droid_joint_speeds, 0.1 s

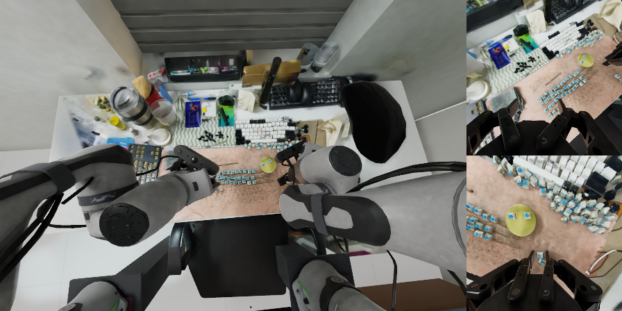R joints 8 20 0 -158 6 177 -22, 366 -318 23, -1 0 -100, 38 -92 0, 29. L joints 121 -18 -155 -145 48 190 -52, 398 9 121, 33 -24 -91, -58 -82 1, 88. Camera 320 -65 714, 21 -5 -98, -7 -100 4

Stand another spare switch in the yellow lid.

[0.00, 0.00, 0.00, 0.00, 0.00, 0.00, 0.00, 0.71, 0.00, 0.00, 0.00, 0.00, 0.00, 0.00, 0.00, 0.00]
